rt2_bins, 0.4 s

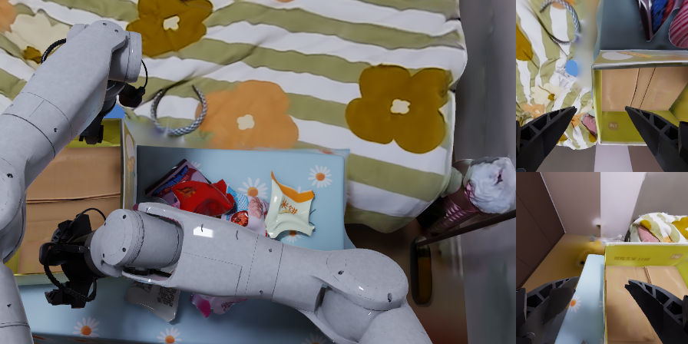R 249 350 183, -11 76 -65, 99 13 -2, 77. L 546 353 164, -1 40 -92, -99 -12 -4, 76. Camera 144 -7 1037, 34 2 -94, 7 -100 0

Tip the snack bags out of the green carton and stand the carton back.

0 140 54 167 127 128 118 1 106 111 163 149 127 129 0
